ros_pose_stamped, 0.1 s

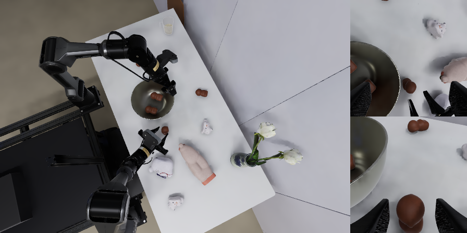R 277 -20 86, 77 41 -50, 47 -89 -2, 46. L 372 110 267, 26 -35 -90, 18 -90 40, 78. Camera 279 -163 953, 10 21 -97, 91 -41 0
right_pose: {position: {x: 0.2766, y: -0.0199, z: 0.0863}, orientation: {x: -0.841, y: -0.203, z: -0.486, w: 0.127}}
right_gripper: {position: 0.0458}
left_pose: {position: {x: 0.3723, y: 0.1105, z: 0.2673}, orientation: {x: 0.968, y: 0.114, z: 0.110, w: 0.193}}
left_gripper: {position: 0.0777}

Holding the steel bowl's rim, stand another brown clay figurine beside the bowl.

right_pose: {position: {x: 0.2901, y: -0.0060, z: 0.1129}, orientation: {x: -0.849, y: -0.157, z: -0.486, w: 0.132}}
right_gripper: {position: 0.0380}
left_pose: {position: {x: 0.3631, y: 0.1224, z: 0.2234}, orientation: {x: 0.968, y: 0.194, z: 0.064, w: 0.147}}
left_gripper: {position: 0.0776}
